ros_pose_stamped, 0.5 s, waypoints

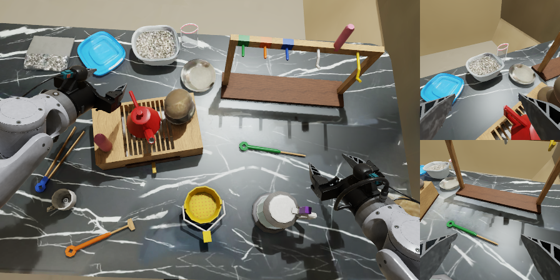R 342 -292 171, 76 23 -61, 27 -96 -2, 82. L 513 224 186, 74 -34 -58, -41 -91 1, 83. Camera 164 3 854, 30 -3 -95, 3 -100 4
right_pose: {position: {x: 0.3420, y: -0.2921, z: 0.1705}, orientation: {x: -0.888, y: -0.118, z: -0.438, w: 0.071}}
right_gripper: {position: 0.0822}
left_pose: {position: {x: 0.5135, y: 0.2240, z: 0.1856}, orientation: {x: 0.869, y: -0.186, z: 0.448, w: 0.099}}
left_gripper: {position: 0.0826}

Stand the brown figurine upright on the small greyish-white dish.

left_pose: {position: {x: 0.4459, y: 0.0905, z: 0.1819}, orientation: {x: 0.839, y: -0.287, z: 0.436, w: 0.151}}
left_gripper: {position: 0.0819}
